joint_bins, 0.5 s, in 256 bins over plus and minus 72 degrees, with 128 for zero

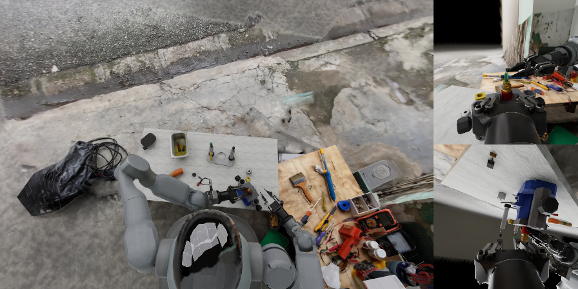R joints -115 57 54 117 -157 -24 36, 315 -242 387, 77 62 -17, -64 73 -24, 25. L joints -14 -61 103 -111 -59 -23 -27, 316 -176 352, 30 -92 -26, -95 -31 1, 26. Camera 61 -6 1553, 39 2 -92, 8 -100 1

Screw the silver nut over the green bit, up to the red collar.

130 101 131 131 112 143 119 79 128 128 128 128 128 128 128 1
